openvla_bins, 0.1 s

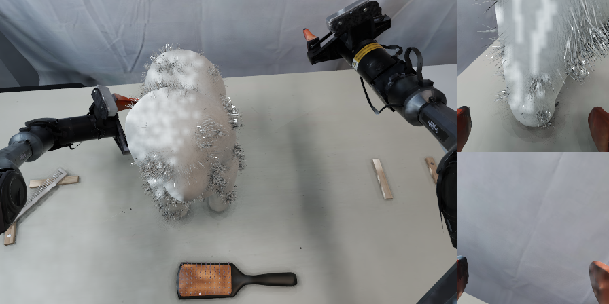R 213 -267 680, -28 -72 64, 90 -43 -8, 95. L -209 -81 816, 80 -20 57, 45 82 -34, 94. Camera 701, 3 -56 -83

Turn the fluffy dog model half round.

128 128 128 128 128 128 242 130 128 129 128 128 128 243
